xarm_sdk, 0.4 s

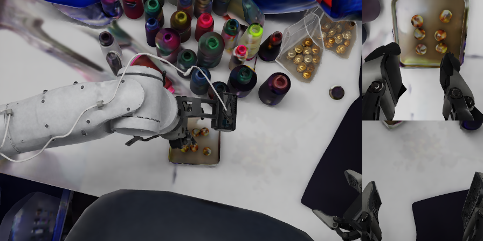R 259 -273 151, 43 75 -50, 87 -50 0, 90. L 333 13 101, 5 -36 -93, -99 -14 0, 38. Camera 186 2 1021, 17 4 -98, 20 -98 0
right.set_servo_cartesian([258.6, -273.1, 150.7, 180.0, -60.1, 59.9])
right.set_gripper_position(634)
left.set_servo_cartesian([333.3, 12.9, 100.7, 180.0, -21.5, -81.7])
left.set_gripper_position(271)

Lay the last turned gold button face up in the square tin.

right.set_servo_cartesian([258.7, -273.2, 150.8, 180.0, -60.1, 59.9])
right.set_gripper_position(638)
left.set_servo_cartesian([324.0, 36.0, 126.6, 180.5, -34.9, -81.7])
left.set_gripper_position(639)
